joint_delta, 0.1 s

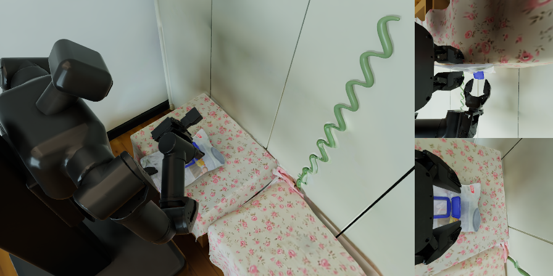R joints -18 -12 49 -102 -77 31 -83, 405 -4 73, 52 -9 -85, -16 -99 1, 79. L joints 23 15 -48 -70 107 -27 -58, 207 39 12, 94 -33 -1, 0 0 100, 19. Camera -26 -575 1174, 37 43 -82, 76 -65 0

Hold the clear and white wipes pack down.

R501500501499501498500499 L497499499501502499499481
